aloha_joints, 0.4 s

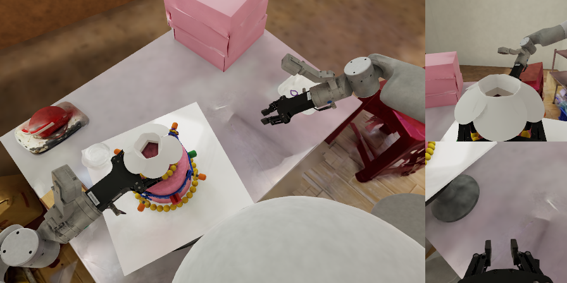R joints 56 86 -79 -95 68 14 49, 397 -292 180, 32 73 -61, 78 -57 -27, 29. L joints -81 77 103 -121 -75 -17 -28, 354 50 358, 27 -96 -3, -96 -27 0, 60. Camera 108 37 897, 37 -19 -91, -47 -89 0
[-1.408, 1.341, 1.805, -2.115, -1.313, -0.292, -0.481, 0.85, 0.971, 1.507, -1.381, -1.660, 1.194, 0.252, 0.857, 0.41]

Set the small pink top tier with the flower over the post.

[-1.373, 1.321, 1.830, -2.087, -1.279, -0.336, -0.473, 0.68, 1.001, 1.461, -1.374, -1.474, 1.151, 0.536, 0.780, 0.40]
